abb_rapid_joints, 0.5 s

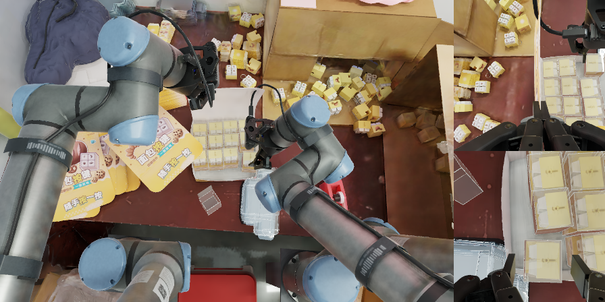R joints -52 -80 -138 -40 106 -54, 339 -79 120, -2 34 -94, 100 5 0, 57. L joints -88 -69 -115 -67 67 83, 419 50 340, 31 -39 -87, -95 -13 -28, 1. Camera 20 -16 968, 36 2 -93, 8 -100 1
T_ROB_R: MoveAbsJ [-51.9,-79.6,-138.1,-40.2,106.3,-53.7], vmax, fine, tool0;
T_ROB_R: g_MoveTo 57.3;
T_ROB_L: MoveAbsJ [-88.1,-68.9,-115.3,-67.2,66.6,83.5], vmax, fine, tool0;
T_ROB_L: g_MoveTo 0.7;

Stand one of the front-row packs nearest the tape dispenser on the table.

T_ROB_R: MoveAbsJ [-51.5,-82.5,-139.9,-35.3,106.3,-52.3], vmax, fine, tool0;
T_ROB_R: g_MoveTo 57.1;
T_ROB_L: g_MoveTo 0.0;
